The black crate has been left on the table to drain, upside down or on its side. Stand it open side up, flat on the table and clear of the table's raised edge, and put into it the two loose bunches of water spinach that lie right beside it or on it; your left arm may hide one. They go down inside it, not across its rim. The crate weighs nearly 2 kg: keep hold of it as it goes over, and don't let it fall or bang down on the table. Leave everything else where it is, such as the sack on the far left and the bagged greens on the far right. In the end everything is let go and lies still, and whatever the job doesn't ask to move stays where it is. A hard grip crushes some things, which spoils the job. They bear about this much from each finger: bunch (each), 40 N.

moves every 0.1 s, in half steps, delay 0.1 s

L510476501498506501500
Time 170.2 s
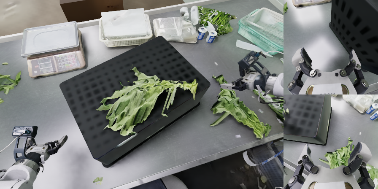C562 R594640346447560560575499566127e647642243 L407662288498559581600499503126e414666174

L522454504495512503500
L529424509494516506500e432426525
L537410509492520506500e421400526
L535400509491522510500
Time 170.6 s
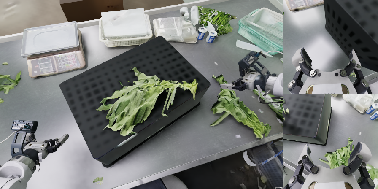C562 R594640346447560560575499566127e647642243 L412652289506562578600499493126e408659178

L538396512491522510500
L546398514491522510500e452388554
L552402516491522510500e465394560
L559418520491522510500
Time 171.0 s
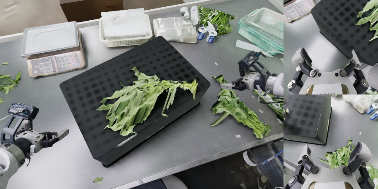C562 R594640346447560560575499566127e647642243 L423630291515569570597504475126e397637190

L574428525491524508500
L576448525492522506500e498416556
L566462524494516506500
L564472524494514506500
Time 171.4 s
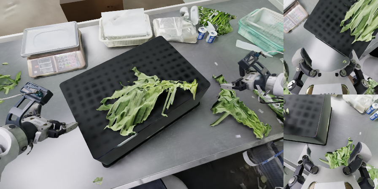C562 R594640346447560560575499566127e647642243 L437619296522574564592506461126e395622201

L542482513495510503500e506454523
L540482512495510503500
L549480517494512505500
L569476521494516505500
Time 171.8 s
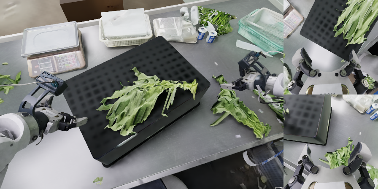C562 R594640346447560560575499566127e647642243 L448615299526577559588506453126e397613208

L540484514497510503500
L542490515494510505500e515460526
L557490519493512504500e524456537
L571488521494516506500
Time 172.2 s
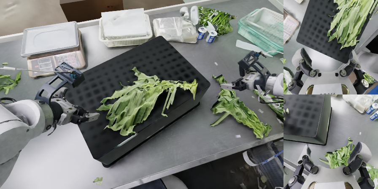C562 R594640346447560560575499566127e647642243 L456613301528579554584506446126e401607215

L568494523494516505500
L571500521493516504500
L571502521491516503500e541460544
L543500515495510503500e526462518
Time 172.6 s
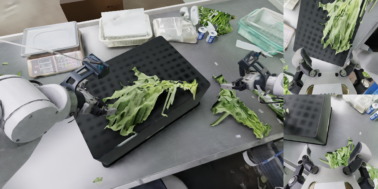C562 R594640346447560560575499566127e647642243 L472612306533583545576505435126e408600226

L539502516496510505500
L552504520494512505500
L573506522493516504500
L544504513495510503500e533466516
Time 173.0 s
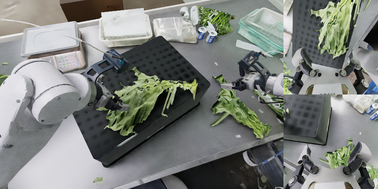C562 R594640346447560560575499566127e647642243 L483613310534585540570505429126e415594232

L544504513495510503500e536460513
L550502521494512506500
L570506523492516506500
L543504515495508503500
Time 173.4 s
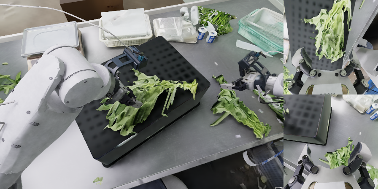C562 R594640346447560560575499566127e647642243 L494613313535588533563504422126e424589237

L540502514497508503500e540470512
L545502516495510503500e549464511
L547504516496510505500
L535504517497506503500
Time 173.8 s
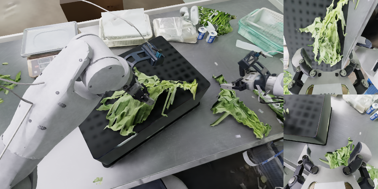C562 R594640346447560560575499566127e647642243 L502614316536589528557502418126e433585241

L522502509
L519500508498504501500e528474498
L519500508498506501500e531468495
L514500510
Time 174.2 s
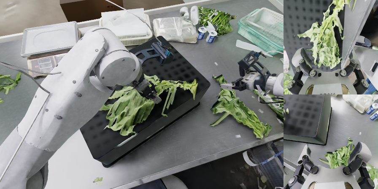C562 R594640346447560560575499566127e647642243 L507614317536590524554501416126e439582243

L510502507499502502500
L513500506
L513502506498502501500e524480497
L513502504e525476493
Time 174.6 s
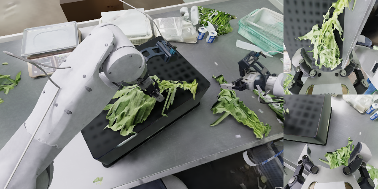C562 R594640346447560560575499566127e647642243 L511615318537590522552499415126e444580243

L506502508501502504500
L505500506
hold
Le504490495
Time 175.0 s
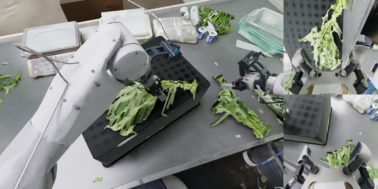C562 R594640346447560560575499566127e647642243 L511615319536591522552501414126e447578243

Le504490495
hold
hold
hold
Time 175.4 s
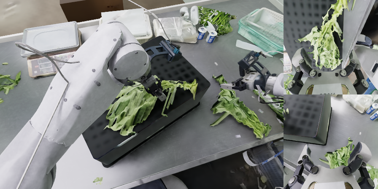C562 R594640346447560560575499566127e647642243 L511615319535591522552501414126e447577242

hold
hold
hold
hold
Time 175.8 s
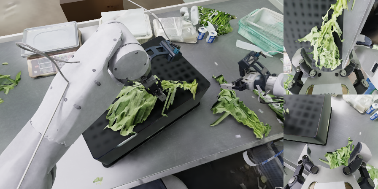C562 R594640346447560560575499566127e647642243 L511615319535591522552501414126e447577243

L503524505
L507546512500504500500
L509570513498506501500
L510576516498506501500
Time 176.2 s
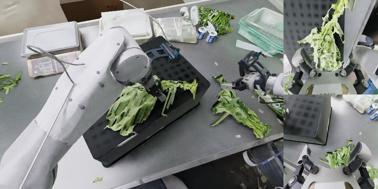C562 R594640346447560560575499566127e647642243 L513621321536591522550501413126e447579244

L508556509
L506548506498504499500
L508546507e505506506
L506542502e505502504
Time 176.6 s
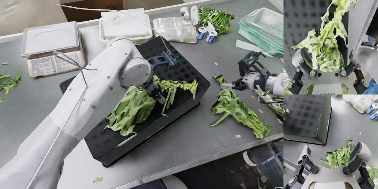C562 R594640346447560560575499566127e647642243 L514630323537590521548501412126e448582246

L502534501
L504526501
L504528501
L504526499
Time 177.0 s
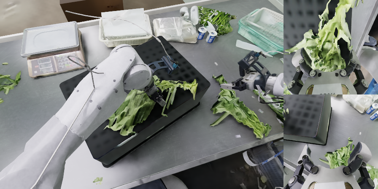C562 R594640346447560560575499566127e647642243 L515637324537591520547501412126e448583247

L502516499
L502514499
L502512501
L502516499
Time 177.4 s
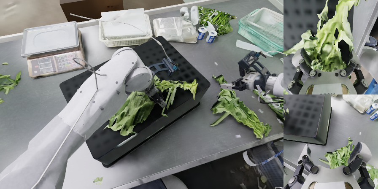C562 R594640346447560560575499566127e647642243 L516639324537591520547500412126e448584247

L502516499
L502518499
L502512501
L501508498499500502493
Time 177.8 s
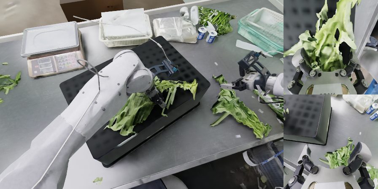C562 R594640346447560560575499566127e647642243 L516642325537591520547500412126e448585248

L500504500499500502493
L498502499500500500486
L498502499500500500486
L498502499500500500486
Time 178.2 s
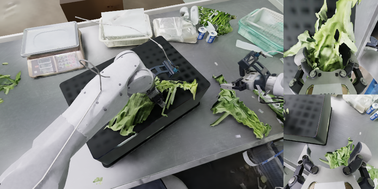C562 R594640346447560560575499566127e647642243 L516642324537591520547501412111e449585248

L500502500500500500486
L500502500500500500486
L500500500500500500486
L500500500500500500486
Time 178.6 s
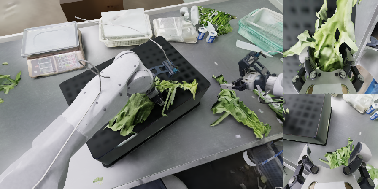C562 R594640346447560560575499566127e647642243 L516642324537591520547501412094e449585248

L500500500500500500486
L500500500500500500486
L500500500500500500486
L500500500500500500486
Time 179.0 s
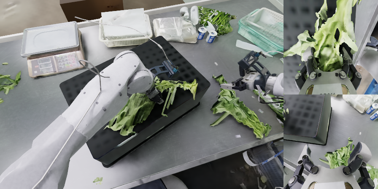C562 R594640346447560560575499566127e647642243 L516642324537591520547501412073e449585248

L500500500500500500486
L500500500500500500486
L500500500500500500486
L500500500500500500486
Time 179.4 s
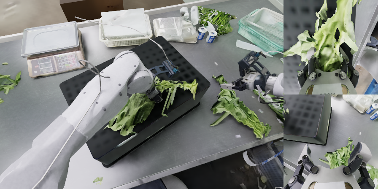C562 R594640346447560560575499566127e647642243 L516642324537591520547501412056e449585248

L500500500500500500486
L500500500500500500486
L500500500500500500486
L500500500500500500486
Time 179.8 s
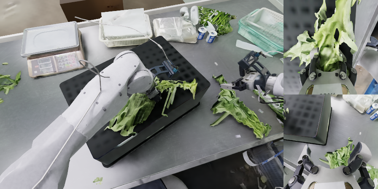C562 R594640346447560560575499566127e647642243 L516642324537591520547501412036e449585248

L500500500500500500486
L500500500500500500486
L500500500500500500486
L500500500500500500486
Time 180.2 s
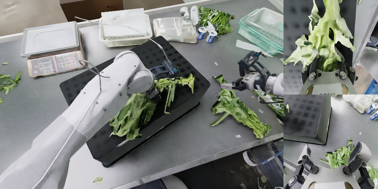C562 R594640346447560560575499566127e647642243 L516642324537591520547501412026e449585248

L500500500500500500486
L500500500500500500493
L500500500500500500493
L500500500500500500493
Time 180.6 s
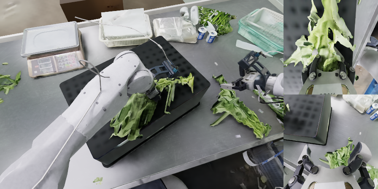C562 R594640346447560560575499566127e647642243 L516642324537591520547501412025e448585248

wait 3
L489474497500498500490
L476450495500494500490
L465420498502492501490
L464408495502490501490
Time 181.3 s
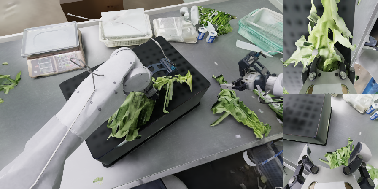C562 R594640346447560560575499566127e647642243 L512635323535591520550500413025e447582246

L465412498502490499490
L469424499502492499490
L483456501
L495480503
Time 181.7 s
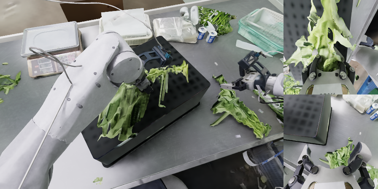C562 R594640346447560560575499566127e647642243 L506622323534591523555501416025e445578242

L500496500
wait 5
L473498492501494498490
L446498484501488498490
L429500480500484500490
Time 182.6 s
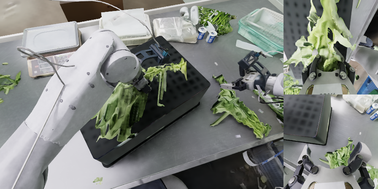C562 R594640346447560560575499566127e647642243 L501621321534591525558500419025e441577240

L430502477499486502490
L432502477499486502490
L431502479500486500490
L429502479502484501490
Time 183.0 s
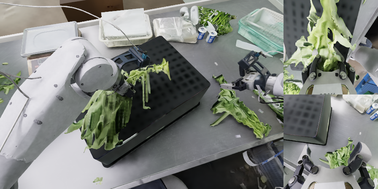C562 R594640346447560560575499566127e647642243 L488621317531591528566500425025e430575232

L427504478501484502490e458490454
L453502484499490502490
L451502483500490500490
L439502480500486500490
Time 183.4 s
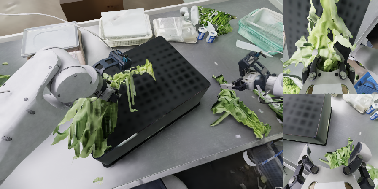C562 R594640346447560560575499566127e647642243 L476621313528591531572501431025e422575225

L425502479500484500490
L450504485500490500490
L451504483500490500490
L441502480499486502490e478498464
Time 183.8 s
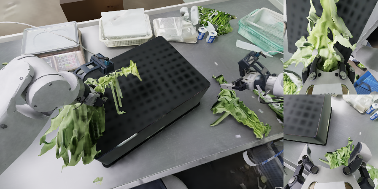C562 R594640346447560560575499566127e647642243 L465621309526591533578501437025e416575218

L427502478499484502490e474500456
L450502485500490500490
L448504484500488500490
L439506481499486502490
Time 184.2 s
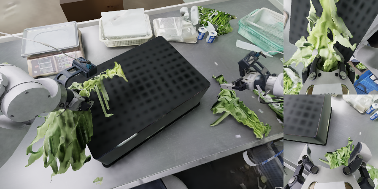C562 R594640346447560560575499566127e647642243 L454621306523591535583501444025e412576212

L427506480498484501490
L452504485498490499490
L452506487500490500490
L438508485500488500490
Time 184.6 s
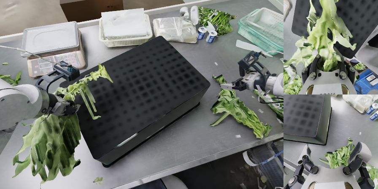C562 R594640346447560560575499566127e647642243 L443621303520591537587500451025e408578206

L424510481500484500490e484506464
L450506487500488500490e494498473
L452506487500488500490
L441510486500488500490
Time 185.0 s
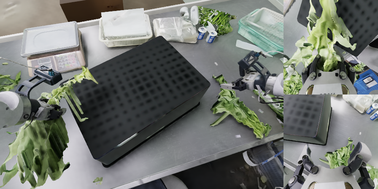C562 R594640346447560560575499566127e647642243 L431623300517591538591500459025e405579200

L426512484500484500490
L449508489500488500490
L449506489500488500490
L438508485499488502490
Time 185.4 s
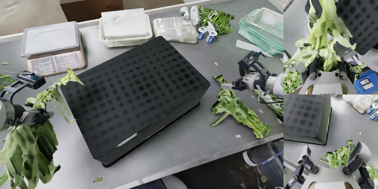C562 R594640346447560560575499566127e647642243 L420624297513591540595500467025e403582196

L424512483500484500490
L449508489500488500490
L449512489500488500490e498500485
L440516486500488500490e497502482
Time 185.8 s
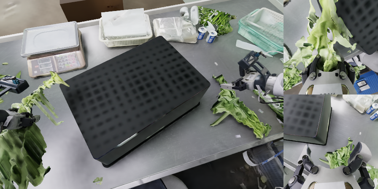C562 R594640346447560560575499566127e647642243 L408626294510591541597501476025e401585192

L424522481498484499490
L453514490500490500490
L459522492500490500490
L451536489500488500490
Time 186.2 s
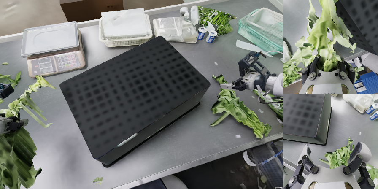C562 R594640346447560560575499566127e647642243 L397629292506591542599501483025e400586189

L438548483498486499490
L462532488498492499490
L467534492500492500490
L461546492500490500490
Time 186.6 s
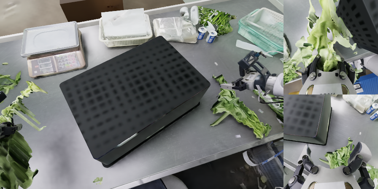C562 R594640346447560560575499566127e647642243 L388636290503590542600501491025e398590187

L452564485498488499490
L467544490498492499490
L469544491498492499490
L463552491500492500490
